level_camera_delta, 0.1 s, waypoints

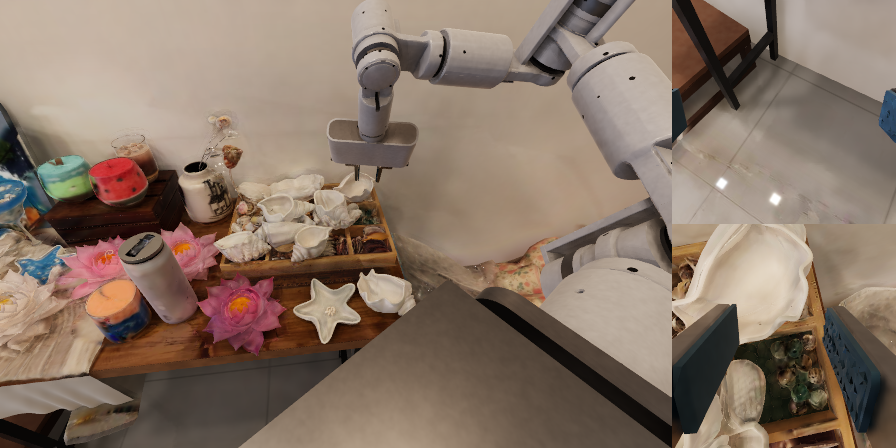R 76 376 593, 6 85 53, 99 1 -13, 40. L -637 773 102, -45 67 58, 79 0 61, 94. Base. Head -38 42. Camera 510, 0 67 75, 100 0 0

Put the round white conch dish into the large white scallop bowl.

R488493482498479493499 L499500500500500500500 B500500500 E500500
